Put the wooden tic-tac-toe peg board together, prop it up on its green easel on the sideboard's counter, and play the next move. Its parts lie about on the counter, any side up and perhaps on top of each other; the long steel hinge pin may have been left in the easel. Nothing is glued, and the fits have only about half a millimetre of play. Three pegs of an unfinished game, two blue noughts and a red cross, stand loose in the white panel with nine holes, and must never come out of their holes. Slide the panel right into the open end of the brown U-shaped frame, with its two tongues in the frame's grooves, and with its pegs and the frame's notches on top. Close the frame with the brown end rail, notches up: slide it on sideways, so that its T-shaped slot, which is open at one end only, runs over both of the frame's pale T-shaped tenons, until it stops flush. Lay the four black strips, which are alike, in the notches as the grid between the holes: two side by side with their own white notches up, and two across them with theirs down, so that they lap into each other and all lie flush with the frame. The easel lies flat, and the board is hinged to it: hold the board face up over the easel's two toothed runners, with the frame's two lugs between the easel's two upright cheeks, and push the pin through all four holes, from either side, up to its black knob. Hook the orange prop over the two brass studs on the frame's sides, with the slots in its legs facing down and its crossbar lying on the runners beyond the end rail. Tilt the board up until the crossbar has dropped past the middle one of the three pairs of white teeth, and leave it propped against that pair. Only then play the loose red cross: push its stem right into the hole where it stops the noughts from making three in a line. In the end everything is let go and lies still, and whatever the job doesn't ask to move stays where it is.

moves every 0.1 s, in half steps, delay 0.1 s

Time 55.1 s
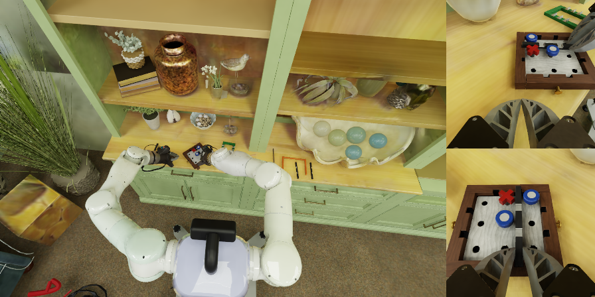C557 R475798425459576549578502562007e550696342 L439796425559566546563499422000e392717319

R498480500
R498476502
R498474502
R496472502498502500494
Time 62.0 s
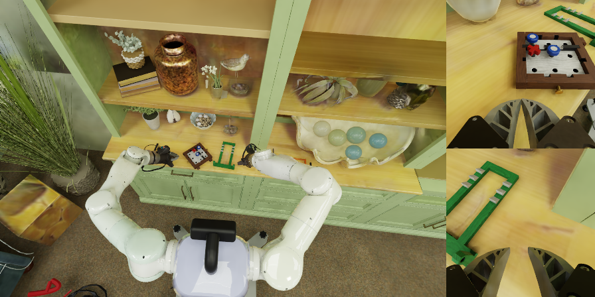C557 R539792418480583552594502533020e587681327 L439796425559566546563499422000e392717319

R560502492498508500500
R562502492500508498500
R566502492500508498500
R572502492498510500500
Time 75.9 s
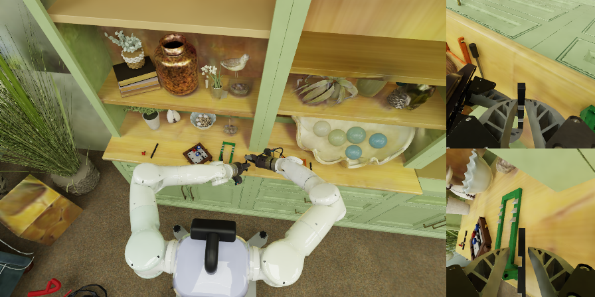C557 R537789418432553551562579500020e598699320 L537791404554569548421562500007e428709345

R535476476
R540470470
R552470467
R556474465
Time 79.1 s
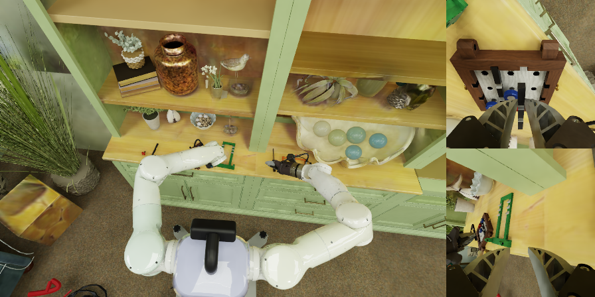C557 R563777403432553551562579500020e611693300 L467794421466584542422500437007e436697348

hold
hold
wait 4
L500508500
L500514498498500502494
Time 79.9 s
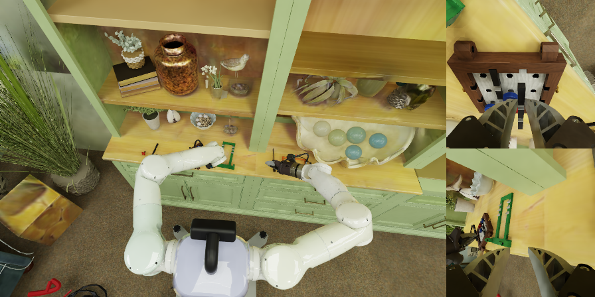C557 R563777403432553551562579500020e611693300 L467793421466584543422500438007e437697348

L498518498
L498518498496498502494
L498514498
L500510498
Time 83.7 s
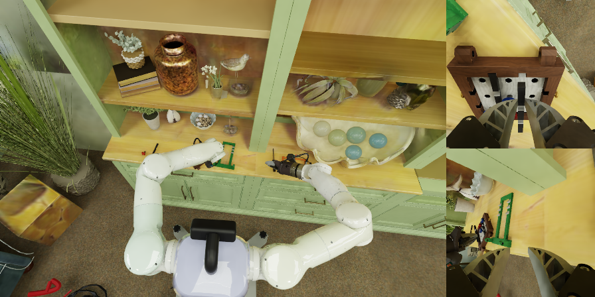C557 R563777403432553551562579500020e611693300 L467794420468587537423499436007e439695348

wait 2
L498506500
L498510500
L498514500
L498516500
L498514500
L500510502
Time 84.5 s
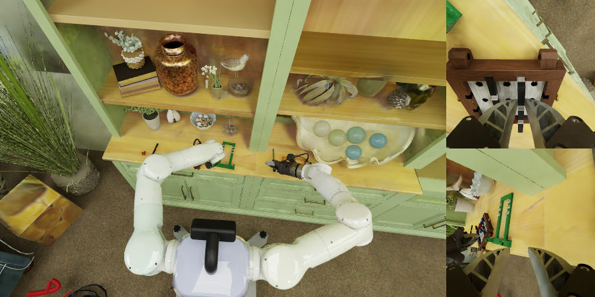C557 R563777403432553551562579500020e611693300 L467797420468587537423498437007e439696348

L500508502
L500508502
L502508498
L504506496
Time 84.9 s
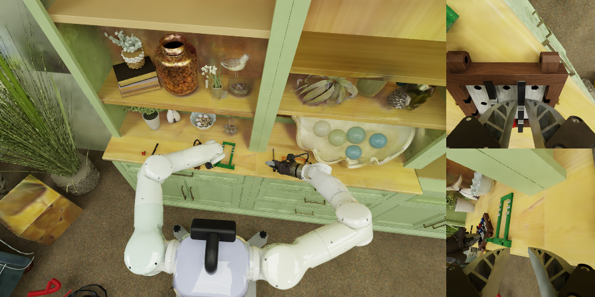C557 R563777403432553551562579500020e611693300 L467798420468587537423499436007e439696348

L502506498498502498494
L502506498496502498494
L500506500494500496494
L500504500494498494494
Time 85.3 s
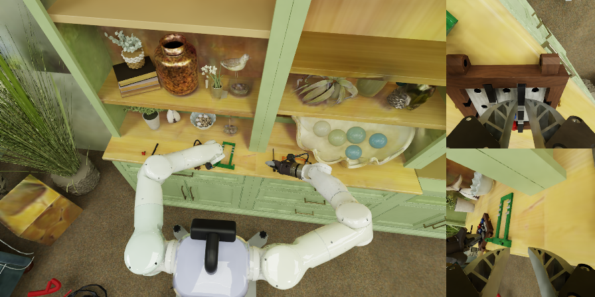C557 R563777403432553551562579500020e611693300 L467798420469588535422498437007e439697348

hold
hold
hold
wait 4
L500502500500500500514
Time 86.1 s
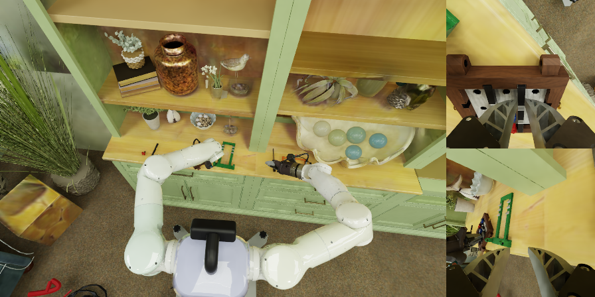C557 R563777403432553551562579500020e611693300 L467799420470589534423498437007e439697348

L500502500500500500506
hold
hold
hold
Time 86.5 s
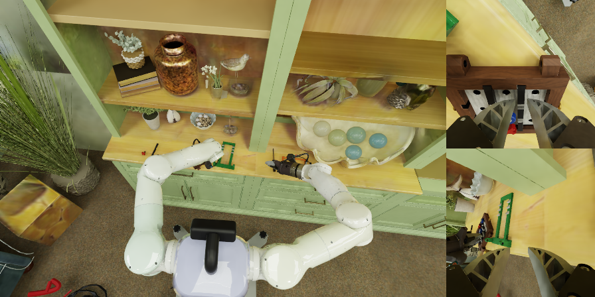C557 R563777403432553551562579500020e611693300 L467799420470589534423498437013e439697348

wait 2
L502486498
L504474496
L506462494
L506458492
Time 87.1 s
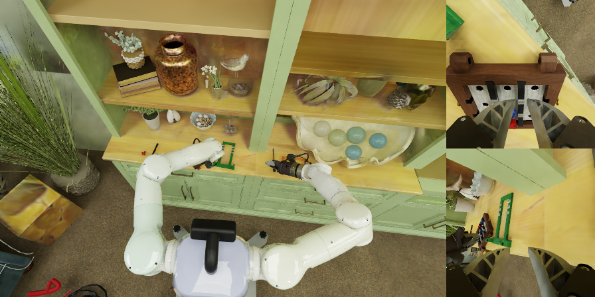C557 R563777403432553551562579500020e611693300 L468795419470589534423498437013e438695348

L504472496
L502490500
hold
hold
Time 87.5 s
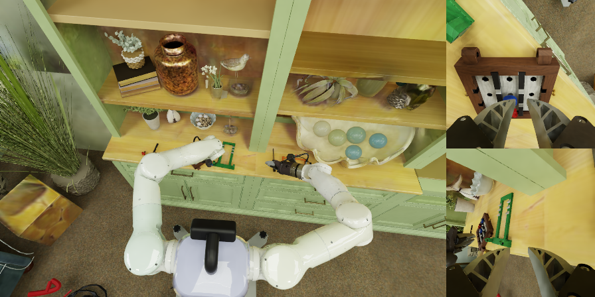C557 R563777403432553551562579500020e611693300 L468792419470589534422498437013e436692347

L480500499500508500507
L462500502498514500507
L430500508498520500505
L415500511498526498500
L410500509496524500500
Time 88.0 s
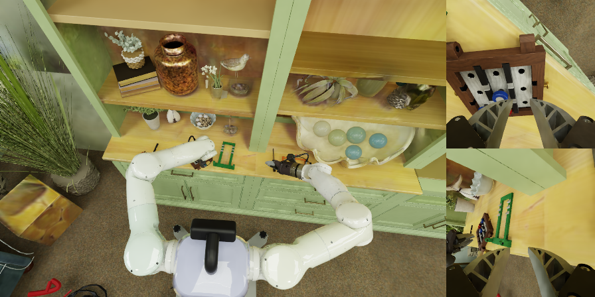C557 R563777403432553551562579500020e611693300 L458792420477590536413498450019e427690345

L418498509498522500500
L440498506498518500500
L448500503498512500500
L446500507498516498500
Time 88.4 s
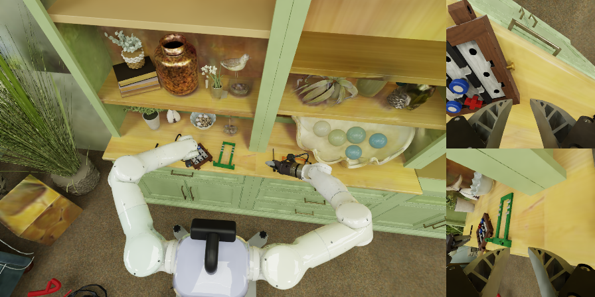C557 R563777403432553551562579500020e611693300 L446792421482591537407497463019e415688340

L432500506498522498500
L430498506498518500500
L438500504498514500500
L446498507500514500500
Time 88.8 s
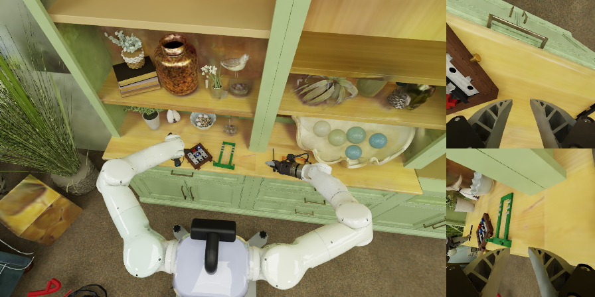C557 R563777403432553551562579500020e611693300 L435793422489592537403498477019e407687336

L442500507500514500500
L436500508498518500500
L426500508498522500500
L432498508500516500500
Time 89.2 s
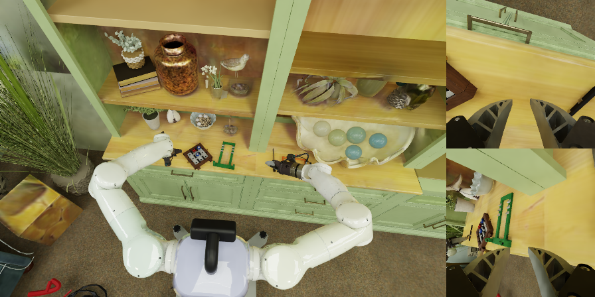C557 R563777403432553551562579500020e611693300 L424793424495593537400498492019e402686332

L446498505498512500500
L446500505498516500500
L434498510498518500500
L416500509498522500500
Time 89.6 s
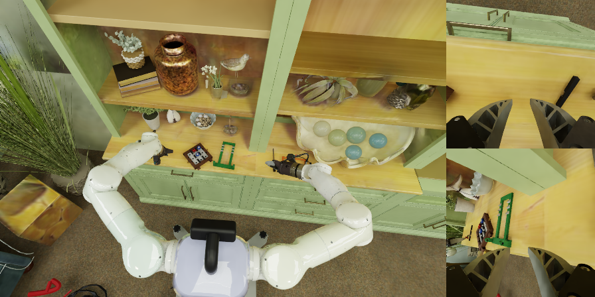C557 R563777403432553551562579500020e611693300 L414793425501593536400499505019e399687330

L408502509498526500500
L416504505496522500500
L432504504496516502500
L466502504498508502500
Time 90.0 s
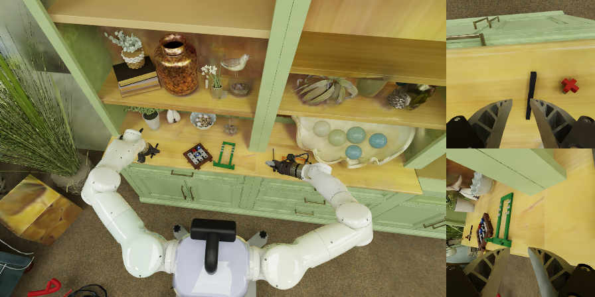C557 R563777403432553551562579500020e611693300 L399793427508594534402501522019e398688330

L488502501
hold
hold
L500520500
L500538502
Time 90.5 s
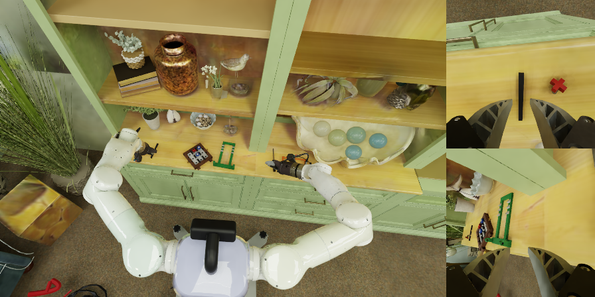C557 R563777403432553551562579500020e611693300 L397794427507594534403500522019e400690331

L502544502
L502538504
L504528504
L502522504
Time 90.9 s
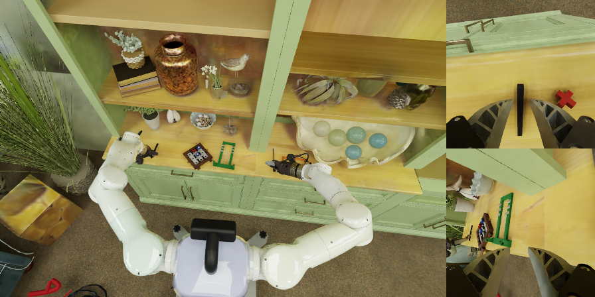C557 R563777403432553551562579500020e611693300 L397802428507594533403500522019e402694333

L502512504
L502504502
L504498502500500500480
L502498502500500500480
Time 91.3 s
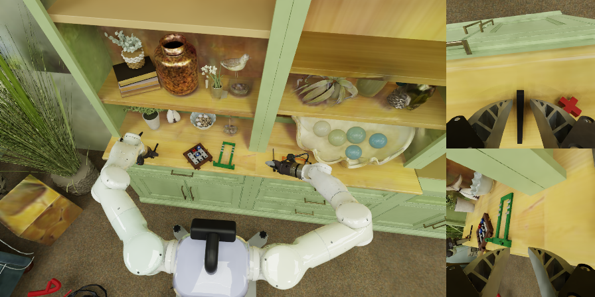C557 R563777403432553551562579500020e611693300 L397803428507594533403500522008e403696334

L502498502500502500492
L502498502500500500494
L500500502500500500494
L500500500500500500494
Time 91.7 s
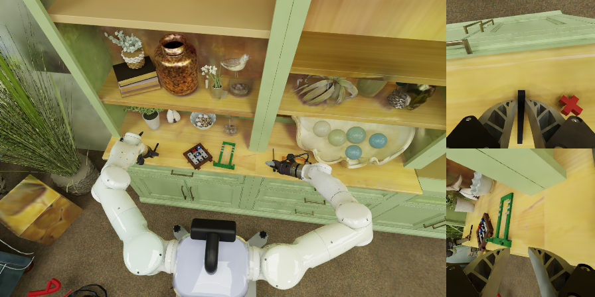C557 R563777403432553551562579500020e611693300 L397803428507594533403500522007e403695334

L500484500
L500468500
L498458500
L496460500
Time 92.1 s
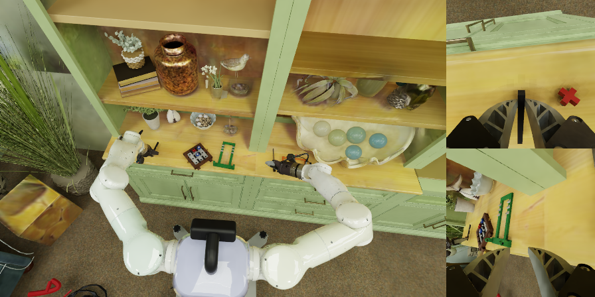C557 R563777403432553551562579500020e611693300 L398798428507594533403500523007e402693333

L496476500
L496492500
L498502496
L498502496
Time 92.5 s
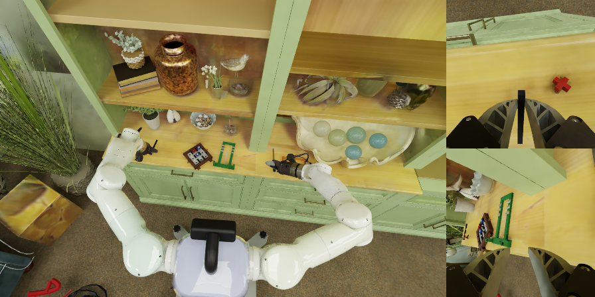C557 R563777403432553551562579500020e611693300 L398795428507594533403500523007e401691332

L498502496
L498502496
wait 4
R482502507502496494505 L520500499500506500494
R463506512501494486505 L540498498500514498494
R431506522503488478500 L568496498502522498494
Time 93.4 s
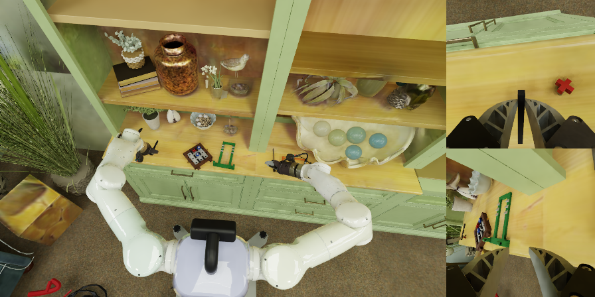C557 R560779404434557550566575501024e610692303 L401795428509594533404500527007e401690332

R413506527504484474500 L586496499504526498494
R413506525504484474500 L586496499502526498494
R425506522503488476500 L574496498500522498494
R441504518503490482500 L560496498502518500494
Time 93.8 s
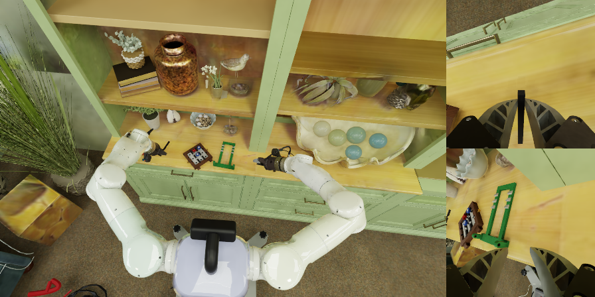C557 R545781409442568545579561508024e605688311 L416794427515594532409501543007e403687333

R451502515503492488500 L550498499502516500494
R447506517503490484500 L556498497502518498494
R433508520503488478500 L570498498502522498494
R433506520503488478500 L568498496500520498494
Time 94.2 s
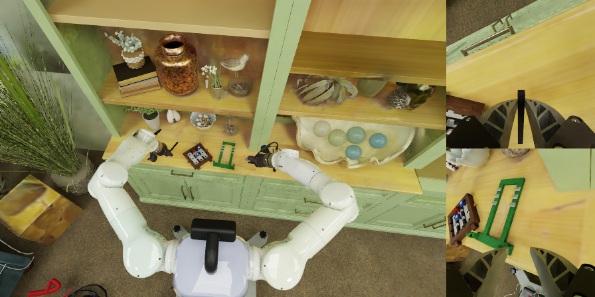C557 R534783412448574543585550515024e598686318 L427794427520593531416500554007e405686334

R443504517503490482500 L558498497500516500494
R451504519503492484500 L554496499502516500494
R451504519503492484500 L558496499502518498494
R441506522503490480500 L574496498502522498494
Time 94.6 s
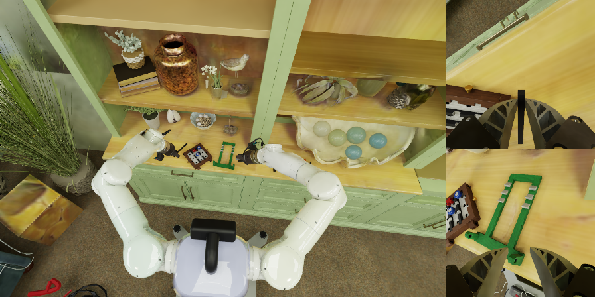C557 R524784415456580541590539521024e588684327 L438793426524593529423500563007e408685336

R433510522503488478500 L588498497502528498494
R439508518503490482500 L584498495502526498494
R455506515501492486500 L568498498502520500494
R451508517501492482500 L546508497500512500494
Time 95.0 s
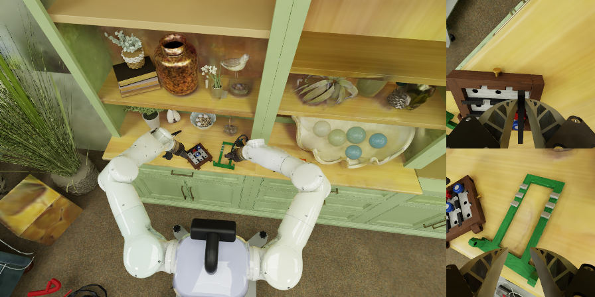C557 R513786419464585539592526528024e576683334 L453793426529592526434500575007e413685339

R439508522503490480500 L530516498500508498494
R419510523503486476500 L512512499
R416514529504486470500 L504504500
R423510525505488476500
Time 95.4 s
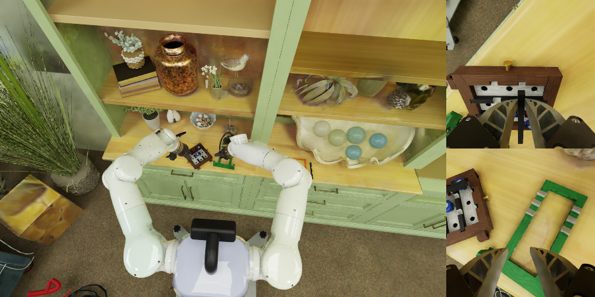C557 R500788424478590538593508536024e560685339 L456795425531592525436500577007e415686340

R441508518503490482500
R475504512501496490500
R488500505
R502500504
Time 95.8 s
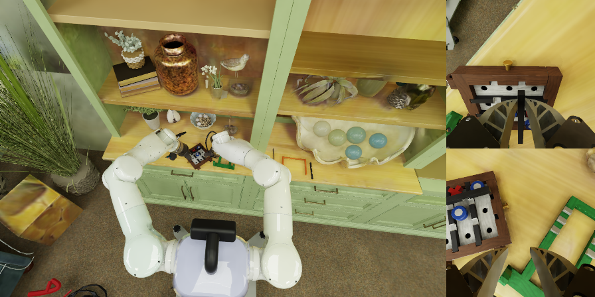C557 R492789426483591539592500540024e547687341 L456795425531592525437500577007e415686340

hold
hold
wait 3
L500508502
L498514502500500502494
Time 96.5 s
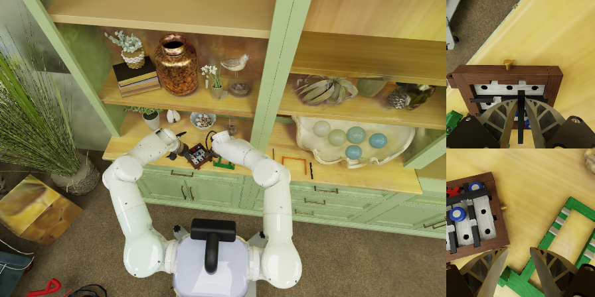C557 R492789426483591539592500540024e547687341 L456795426531592525437500577007e415686341

L498516500
L498512500
L496510500
L496508500
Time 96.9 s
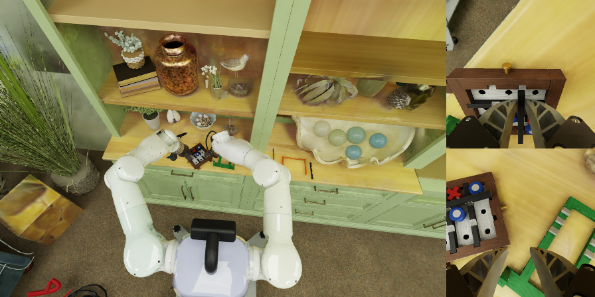C557 R492789426483591539592500540024e547687341 L457798425530592525437500578007e416687341

L496508500
L496508498
L494506496
L494506496496500504494
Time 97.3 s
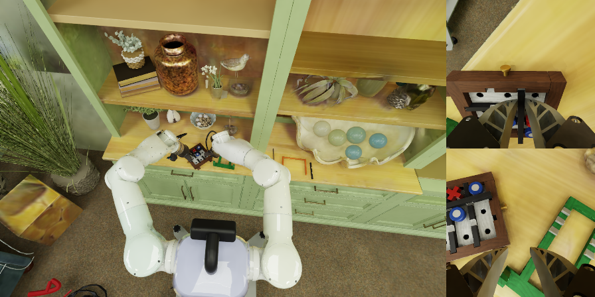C557 R492789426483591539592500540024e547687341 L456798426530592525437500578007e417688341

L496506496494500506493
L500504498496502506493
L498504498496502506493
L498504498
